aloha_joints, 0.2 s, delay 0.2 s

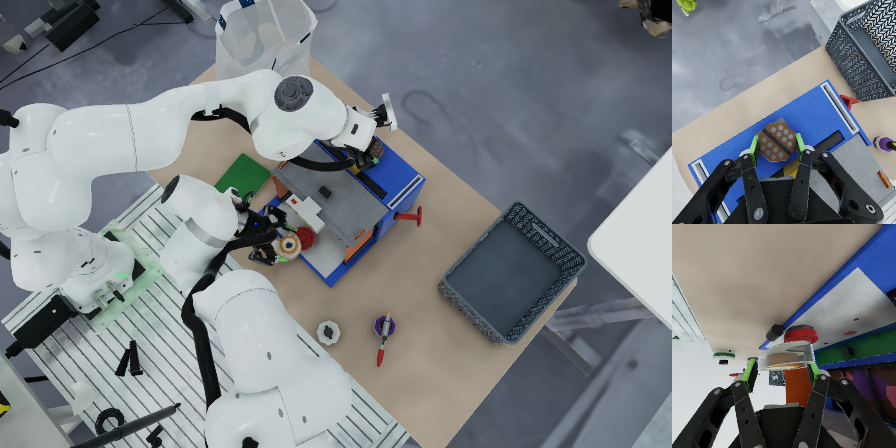R joints 37 29 31 -98 -45 90 -37, 377 20 69, 31 -55 -77, 87 49 -1, 71. L joints -35 19 5 -94 -3 141 0, 661 10 207, 40 -24 -88, -51 -86 1, 56. Camera 255 -259 1183, 21 20 -96, 68 -73 0
[-0.610, 0.338, 0.091, -1.633, -0.052, 2.462, 0.008, 0.70, 0.650, 0.505, 0.543, -1.706, -0.786, 1.565, -0.640, 0.89]

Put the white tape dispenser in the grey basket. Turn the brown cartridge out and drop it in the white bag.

[-0.708, 0.351, 0.178, -1.616, 0.091, 2.438, -0.326, 0.20, 0.636, 0.359, 0.591, -1.868, -0.730, 1.611, -0.652, 0.39]
